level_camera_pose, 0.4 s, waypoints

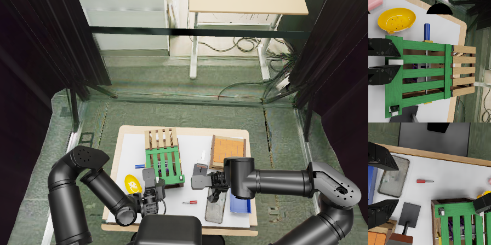R 110 1075 224, -17 98 -1, -8 0 100, 62. L -131 1119 272, -6 87 49, 99 0 12, 17. Camera 1292, 0 88 47, 100 0 0
R527769306483598499492500600062 L467780318494587549599500512017

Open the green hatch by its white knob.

R527769306483598499492500600063 L468779318495587549599499512000
